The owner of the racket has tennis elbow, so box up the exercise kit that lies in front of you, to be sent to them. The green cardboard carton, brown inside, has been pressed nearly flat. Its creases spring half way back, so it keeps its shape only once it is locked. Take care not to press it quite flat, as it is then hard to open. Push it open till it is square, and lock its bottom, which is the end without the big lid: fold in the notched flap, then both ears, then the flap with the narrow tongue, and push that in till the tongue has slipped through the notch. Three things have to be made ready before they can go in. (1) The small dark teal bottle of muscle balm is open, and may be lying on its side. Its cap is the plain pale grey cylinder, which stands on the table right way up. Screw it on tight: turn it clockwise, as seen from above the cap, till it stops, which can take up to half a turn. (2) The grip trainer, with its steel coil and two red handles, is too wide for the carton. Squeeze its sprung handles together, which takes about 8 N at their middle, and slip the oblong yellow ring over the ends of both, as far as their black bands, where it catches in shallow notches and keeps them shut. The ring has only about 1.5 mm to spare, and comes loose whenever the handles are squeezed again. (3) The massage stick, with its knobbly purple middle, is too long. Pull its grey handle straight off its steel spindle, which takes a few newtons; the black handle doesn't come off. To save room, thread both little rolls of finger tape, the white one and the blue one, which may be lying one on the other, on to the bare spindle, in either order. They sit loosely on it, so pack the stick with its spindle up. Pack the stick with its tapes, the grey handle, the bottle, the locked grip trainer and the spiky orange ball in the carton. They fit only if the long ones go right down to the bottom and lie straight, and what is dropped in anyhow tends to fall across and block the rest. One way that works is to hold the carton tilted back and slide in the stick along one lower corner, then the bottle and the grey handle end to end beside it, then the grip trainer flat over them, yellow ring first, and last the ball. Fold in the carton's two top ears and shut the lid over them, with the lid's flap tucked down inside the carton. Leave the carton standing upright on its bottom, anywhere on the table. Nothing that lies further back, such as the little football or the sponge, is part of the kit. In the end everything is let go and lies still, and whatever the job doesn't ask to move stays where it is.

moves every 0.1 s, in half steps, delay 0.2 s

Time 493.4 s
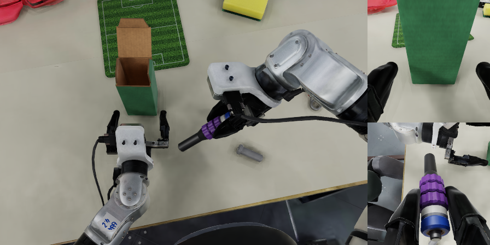C570 R511630294437570467478524595026e568597275 L479659317502519598600500498081e451644233

L498512522
L499510516
L499508514
L499508514
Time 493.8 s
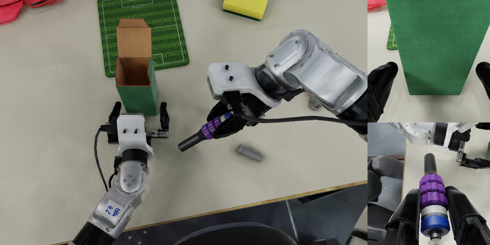C570 R511630294437570467478524595026e568597275 L478661321502520598600501498081e453645236

L499508514
L501508514
L501506514
L502504511
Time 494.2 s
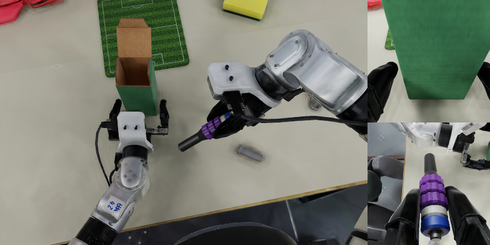C570 R511630294437570467478524595026e568597275 L478663323502520598600500498081e455645238

L501500504
hold
L504496501
L504496501
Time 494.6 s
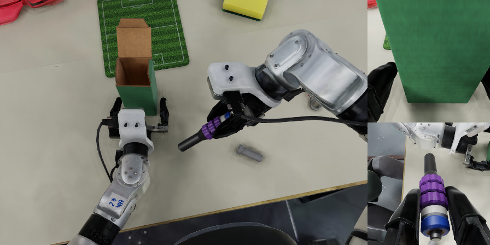C570 R511630294437570467478524595026e568597275 L478664325502520598600501498081e456645239

L504496501
L502496500
L502496502
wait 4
L500500500500500500460
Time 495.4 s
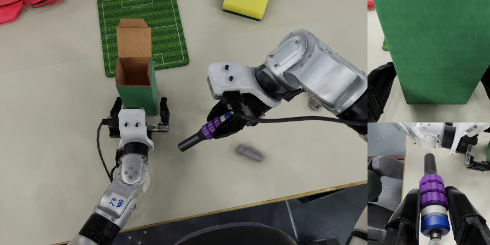C570 R511630294437570467478524595026e568597275 L478664325502519598600500497081e456645239

L500500500500500500460
L500500500500500500460
L500500500500500500460
L500500500500500500460
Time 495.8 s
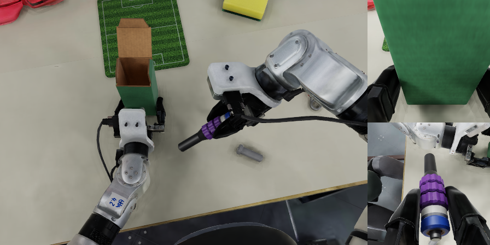C570 R511630294437570467478524595026e568597275 L478664325503519598600500497064e456645239

L500500500500500500460
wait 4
L501474494498504510490
L500448488497508518490
L504452480495514528490
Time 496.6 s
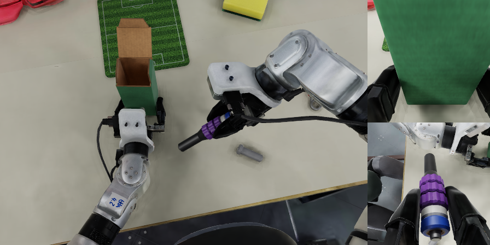C570 R511630294437570467478524595026e568597275 L478663325503519598600502497064e454644239

L505472474494518531490
L504492470491518535490
L501494472493518537490
L503496472493518537490
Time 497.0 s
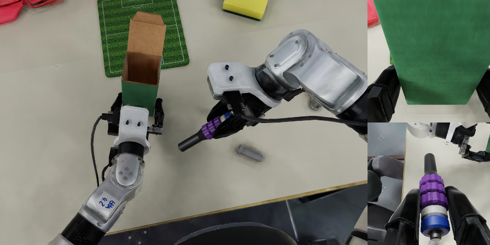C570 R511630294437570467478524595026e568597275 L478656321509523597597521486064e448639239

L499496473495518540490
L497498473495518540490
L497498473495518540490
R513488508497516495490 L497498473495516540490
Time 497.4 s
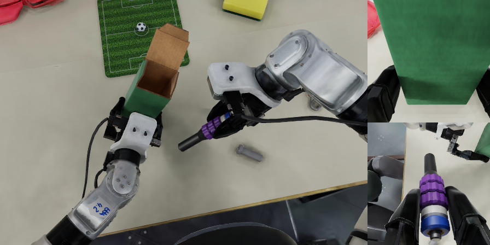C570 R511630294437570467478524595026e568597275 L479656316514529595589538476064e443635238

R525476519494532491490 L495498471493516539490
R534468525492542488490 L495500473493516539490
R532470522490540490490 L493500474495514538490
R523480517491530492490 L493500482497510528490
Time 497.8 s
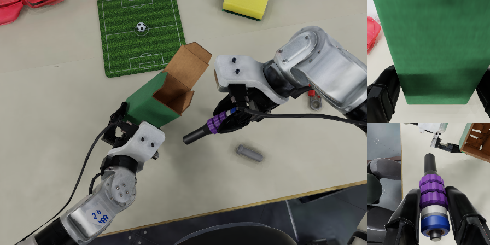C570 R514626297436573475493526596026e569595274 L479656311517537591572558463064e439629239

R518484514493524493490 L490500486498508524490
R518486514495522493490 L490498488498506520490e495492495
R520486514495522493490 L488498490498506520490e495492495
R518490512495520495490 L487496492499504518490
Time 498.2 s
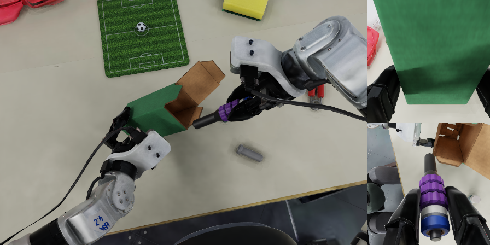C570 R518623300436575483508529595026e569592273 L479656308519541589561566457064e438626239

R515494509495516495490 L487494495499502514490
R506500511495518493490 L488496498500500510490
R499504514495520493490e491488502 L488498500501498506490
R495508513495522493490 L487496504
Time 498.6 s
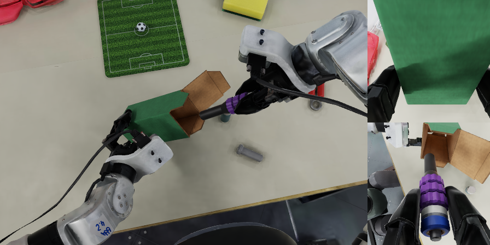C570 R520620302436576489521531593026e569590272 L479656306519544588553570453064e437625239

R497508507495516495490 L487496504
R500508502494508497490 L487496504
L487496504
L487496504
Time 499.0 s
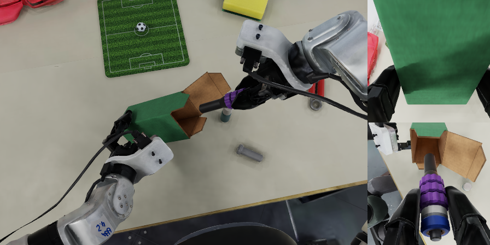C570 R519621304438578493530532590026e568589273 L479656306519545587553571453064e437625239

L487496504
L487496504
L487496504
L491496504
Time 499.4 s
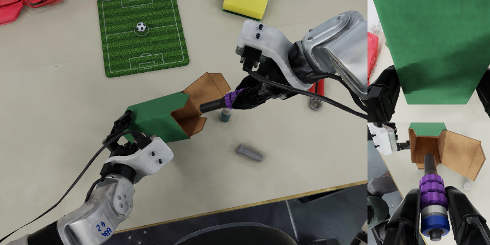C570 R520621304438578493531532590026e568589273 L479656306519545588553571453064e437625239

L493498503
L496498501
L496498501
L496498501
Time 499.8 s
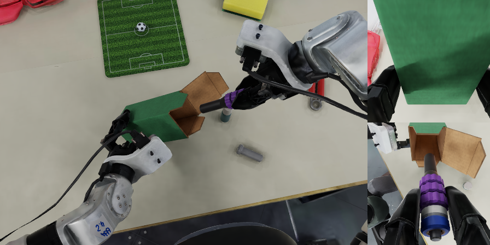C570 R520621304438578493531532589026e567590273 L478656306517544588552571454064e437624239

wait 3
R480520498500502498490
R462538497
R448548494500502500490
R446546496
R448544496502504502490
R452538495
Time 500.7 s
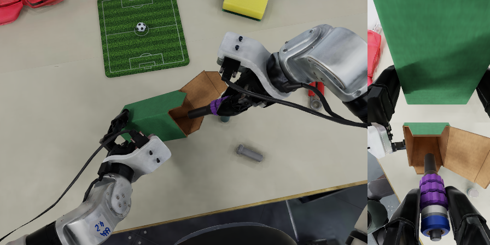C570 R513629303439579494533532589026e565593276 L478655306517544588552572454064e437624239

R466524498
R470518498
R473518501
R475518501
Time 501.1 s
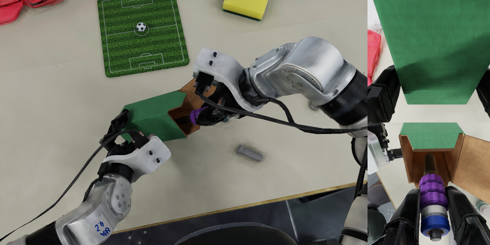C570 R506636302439579494534532588026e562598279 L478655306517544588552572454064e437624239

R483510503e491500502
R485508503e493496503
R487510502
R487510502500500498490
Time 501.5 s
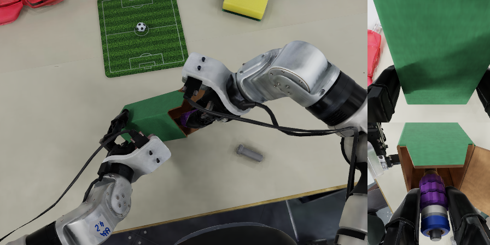C570 R502639302439579494533532589026e559600280 L478655306517544588552572454064e437624239

R486508501
R487510502
R491506502
R495502503
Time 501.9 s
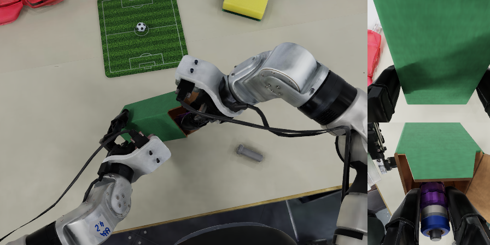C570 R500641302439579494533532589026e558600280 L478655306517544588552572454064e437624239

hold
hold
hold
hold
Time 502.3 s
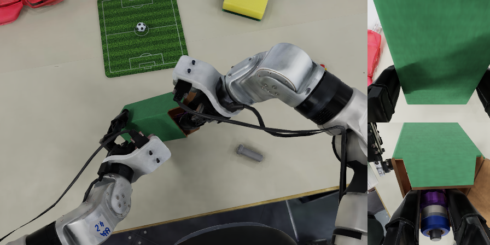C570 R499641303440579495534532589026e557600281 L478655306517544588552572454064e437624239

R500500500500500500514
R500502500500500500509
R500502500500500500506
hold
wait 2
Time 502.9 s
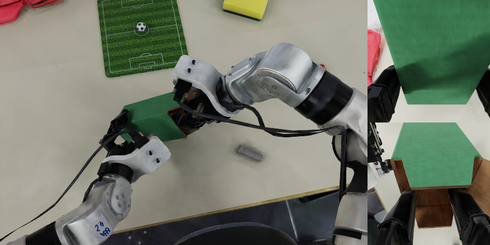C570 R499641303439579495534532589034e557600281 L477656306517544588552572454064e437624239

hold
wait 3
R516484499
R533468498
R545458496
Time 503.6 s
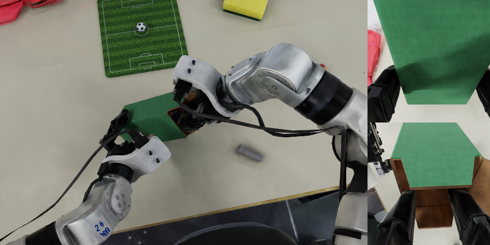C570 R499641303439579494534532588034e558599280 L477656306517544588552572454064e437624239

R545456496
R554468514512496492500
R563480532521494484500
R547494531519496483500
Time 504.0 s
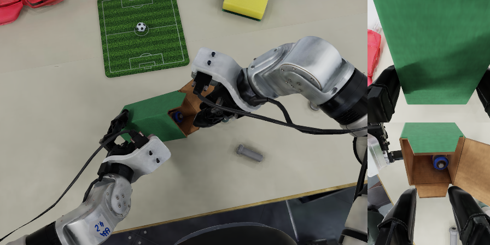C570 R508633303439579495533531589034e562596278 L478656306517544588552572454064e437624239

R547518531517498483500
R549532534519498483500
R549532534519496483500
R538534527517496487500 L500500500504496499490
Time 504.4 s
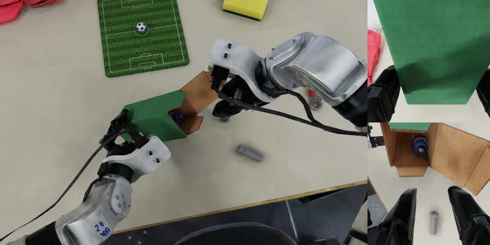C570 R516635308447585503533517593034e565594276 L478656306517544588552572454064e437624239

R529532522512498490500 L500500500508494500490
R525530517510500492500 L502502500510492500490
R521524516509500494500 L504500501510494500490
R520520514509500494500 L504502499508496500490
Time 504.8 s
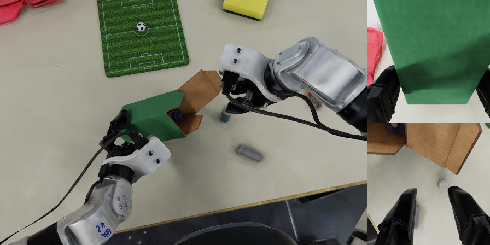C570 R521641311452587508532509594034e567596275 L477655306514541590554573459064e438626239

R516516511507500495500 L502502498506496501490
R514514511507500495500 L504502499
R516514511505500495500 L505504497504498501490
R514512511505500495500 L503504496
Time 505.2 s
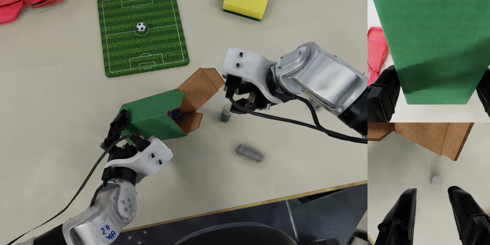C570 R523643313454588511531505595034e568597275 L477655307512537592555575463064e438627238

R513508508 L505504497513490498490
R509504506 L506502499523482496490
R507502505 L504502499529478497490
R507502505 L498500500530476502490
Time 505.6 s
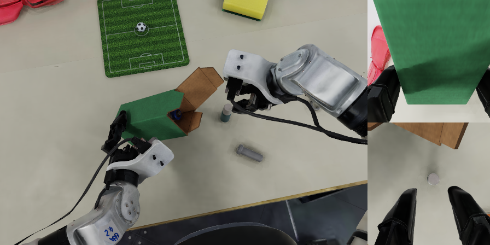C570 R524645313455589511530503595034e569597275 L478655306508532594557576469064e440630238

R507500503 L500500498520484502490
R507500503 L502500498510494502490
R507500505
R506502503 L505504497
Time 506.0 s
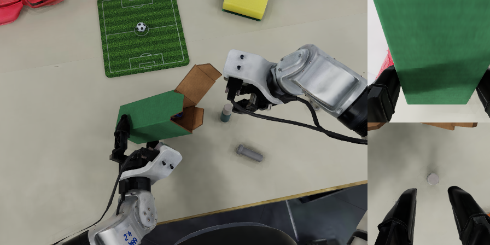C570 R524645313455589512530503595034e569597275 L478655307496518598561579488064e444637237

R507502505 L505504497
R506500503 L505504497
R506500503 L503504496
R506500503 L503506496
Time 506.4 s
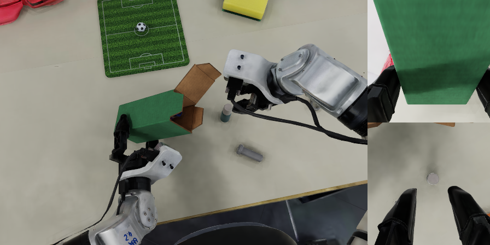C570 R524645313455589512530503595034e569597275 L478655307496517599561579489064e445637237

R506500503 L503504496
R506500503 L503506496
R506500503 L503506496
R506502503 L503504496
R506500503 L503504496
R506500503 L503504496
R506500503 L503504496
R506500503 L503504496
R506500503 L503504496
R506502503 L503504496
R504500503
R504500503
R504500503
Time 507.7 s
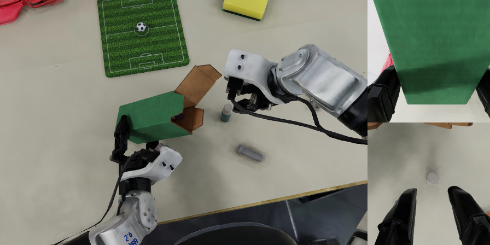C570 R524645314455589512531503595034e569597275 L478655307496517598560579488064e445637237

R504500503
R504500503
R504500503
R504500503
R497522506502502498512
R490540508502502498512
R486544508500502500507
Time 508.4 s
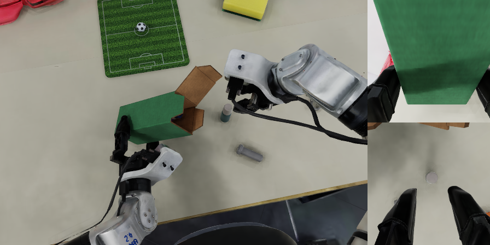C570 R525646314456589513531502595039e568598275 L478655306497517598560579488064e445637237

R487534506
R489528506
R489524504
R491518502
